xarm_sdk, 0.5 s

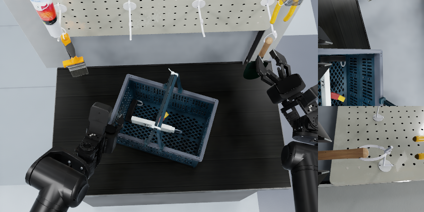R 604 -339 284, 91 40 14, 40 -91 0, 42. L 509 94 145, 71 -29 -64, -37 -93 1, 31. Camera 147 -12 1186, 35 -2 -94, -7 -100 0
right.set_servo_cartesian([604.3, -338.6, 284.0, -0.2, -82.0, -156.0])
right.set_gripper_position(331)
left.set_servo_cartesian([509.2, 94.4, 144.7, 179.0, -50.1, -21.0])
left.set_gripper_position(239)

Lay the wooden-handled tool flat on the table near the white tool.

right.set_servo_cartesian([617.8, -330.1, 286.1, -0.4, -82.1, -155.3])
right.set_gripper_position(253)
left.set_servo_cartesian([510.4, 97.3, 144.3, 179.8, -49.9, -21.6])
left.set_gripper_position(0)
